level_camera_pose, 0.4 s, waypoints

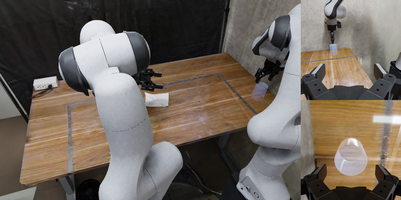R 676 787 1038, -1 100 3, -95 0 -31, 85. L 54 634 835, 98 17 5, 6 0 -100, 85. Camera 912, 0 67 74, 100 0 0
R669697510499600503405500469085 L514658459598517505506500400085

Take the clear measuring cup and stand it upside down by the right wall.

R665684506500600500405500469085 L514658459598517505505500400085
